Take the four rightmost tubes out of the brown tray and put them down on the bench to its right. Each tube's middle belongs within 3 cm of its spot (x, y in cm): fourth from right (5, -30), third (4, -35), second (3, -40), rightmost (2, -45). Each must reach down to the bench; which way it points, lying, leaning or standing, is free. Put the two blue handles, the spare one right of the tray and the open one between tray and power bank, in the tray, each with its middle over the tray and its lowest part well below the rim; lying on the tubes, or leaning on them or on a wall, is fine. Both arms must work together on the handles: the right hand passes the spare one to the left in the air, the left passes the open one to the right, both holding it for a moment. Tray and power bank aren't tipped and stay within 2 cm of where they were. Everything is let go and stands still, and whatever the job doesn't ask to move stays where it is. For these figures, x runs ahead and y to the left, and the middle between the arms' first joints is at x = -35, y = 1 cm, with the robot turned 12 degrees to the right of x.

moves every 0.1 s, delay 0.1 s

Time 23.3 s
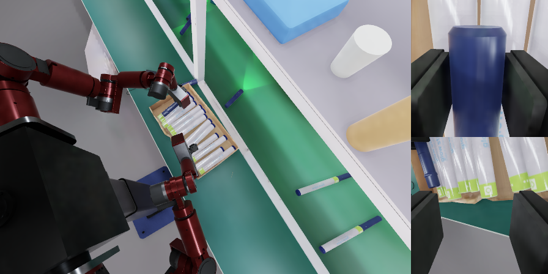C573 R476699302482579559532561428038e496672199 L467727364505600505569500428026e402682361

hold
hold
hold
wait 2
L500500500500500500514
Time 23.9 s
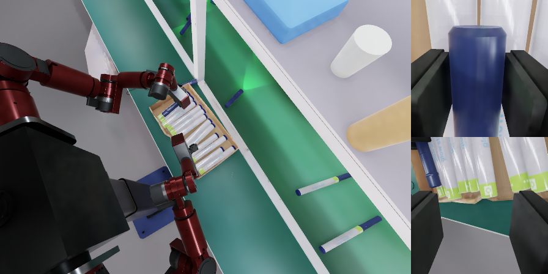C573 R476699302482579559532561428038e496672199 L467728364505600505569500428026e402682361

L500500500500500500513
hold
hold
hold
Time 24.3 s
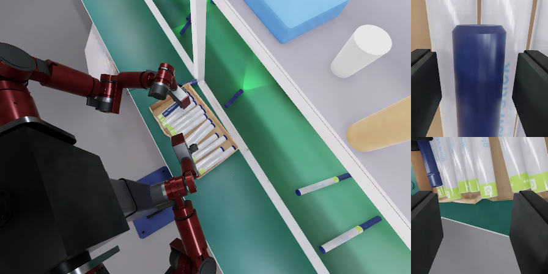C573 R476699302482579559532561428038e496672199 L467728364505600505569500428039e402682361

hold
L500494500
L500488500
L501486500
L501486500
L501486501
